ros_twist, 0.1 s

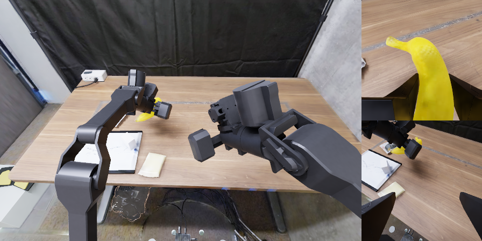R 340 -35 280, 68 39 -62, 50 -87 0, 86. L 588 162 126, 63 -25 -73, -37 -93 -1, 31. Camera 46 38 629, 68 2 -73, 2 -100 -1

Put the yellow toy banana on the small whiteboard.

right_twist: {linear: {x: 0.000, y: 0.000, z: 0.000}, angular: {x: 0.00, y: 0.00, z: 0.00}}
right_gripper: {position: 0.086}
left_twist: {linear: {x: -0.086, y: 0.163, z: 0.120}, angular: {x: -0.02, y: 0.04, z: 0.16}}
left_gripper: {position: 0.000}
